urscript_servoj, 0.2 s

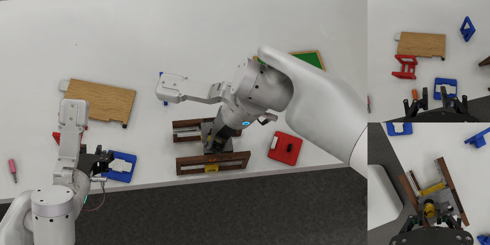R joints 86 9 -107 -53 59 49 41, 542 -7 130, 8 25 -97, 93 -37 -2, 19. L joints -26 44 36 -99 -74 48 34, 540 225 135, 66 -11 -74, -17 -99 0, 22. Camera 193 89 1060, 38 -5 -92, -12 -99 0
servoj([1.5061, 0.1619, -1.8706, -0.9226, 1.0251, 0.8547, 0.7110]) # right
rq_move(185) # right
servoj([-0.4546, 0.7600, 0.6279, -1.7251, -1.2991, 0.8306, 0.5960]) # left
rq_move(175) # left

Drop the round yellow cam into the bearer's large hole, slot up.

servoj([1.5076, 0.1576, -1.8715, -0.9203, 1.0288, 0.8529, 0.7062]) # right
rq_move(255) # right
servoj([-0.4566, 0.7616, 0.6313, -1.7251, -1.3020, 0.8282, 0.5970]) # left
rq_move(174) # left
